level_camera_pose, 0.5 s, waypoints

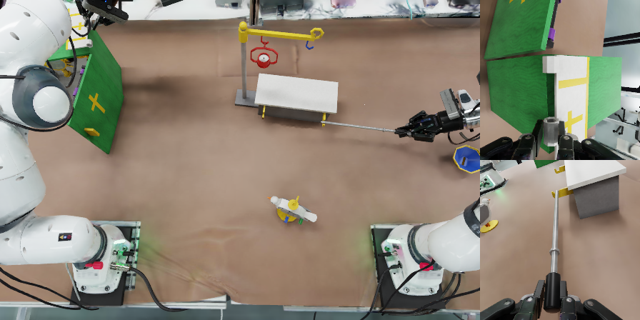R 561 962 426, -83 55 -4, 15 30 94, 19. L -520 752 740, -68 72 -12, -71 -69 -10, 18. Camera 1051, -2 95 32, 100 2 0
R640740356417555496515530594019 L370688435432572488429431490018

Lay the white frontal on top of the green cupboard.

R640740356417555496515530594000 L370688435430570489431429488000
